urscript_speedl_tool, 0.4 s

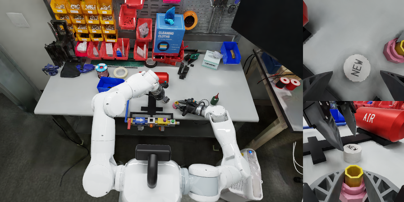R 181 1022 679, -79 34 51, 54 0 84, 23. L 92 1016 716, 33 91 26, 61 0 -79, 70. Camera 1061, 1 83 56, 100 -1 0

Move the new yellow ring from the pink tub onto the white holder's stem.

speedl(in_tool([0.001, -0.001, 0.000, 0.00, 0.00, 0.00]), a=5) # right
rq_move(254) # right
speedl(in_tool([0.001, 0.000, -0.026, 0.00, 0.00, 0.00]), a=5) # left
rq_move(20) # left
